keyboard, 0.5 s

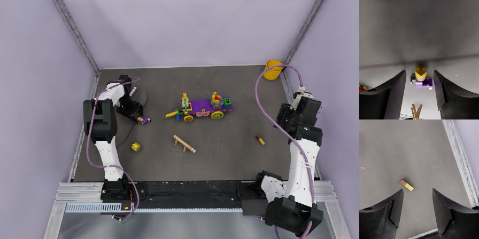R 407 757 401, 25 70 67, 94 -1 -34, 48. L -266 932 543, 0 100 1, 50 -1 87, 44. Camera 954, -4 87 49, 100 4 0

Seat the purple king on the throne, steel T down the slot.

L> f2 s2
